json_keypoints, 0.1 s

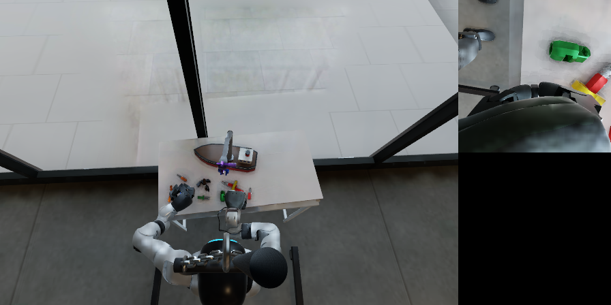R 262 -49 38, 5 -1 -100, 98 17 4, 8, tips -28 79 129, -22 88 127, -57 44 58. L 334 194 82, 87 26 -41, 23 -97 -13, 27, tips 23 59 122, 23 90 125, 50 34 46. Camera 26 -8 1100, 42 -2 -91, -2 -100 1
{"right": {"points": [257.0, -48.3, 158.3, 248.6, -51.3, 37.8, 276.3, -46.4, 39.0], "thumb": [-27.6, 79.3, 128.7], "index": [-22.0, 88.1, 126.5], "middle": [-57.2, 43.9, 57.7]}, "left": {"points": [229.2, 163.2, 131.3, 339.5, 171.5, 79.0, 328.8, 217.2, 85.1], "thumb": [23.4, 59.5, 121.6], "index": [22.9, 90.0, 125.3], "middle": [49.7, 34.2, 46.3]}}

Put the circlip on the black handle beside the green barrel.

{"right": {"points": [257.2, -43.4, 154.4, 255.9, -45.6, 34.0, 275.6, -42.4, 35.4], "index": [-22.2, 88.7, 126.8]}, "left": {"points": [229.0, 163.1, 131.4, 339.9, 168.3, 78.7, 327.9, 219.9, 85.6], "thumb": [23.4, 59.6, 121.6], "index": [22.8, 89.8, 125.3]}}
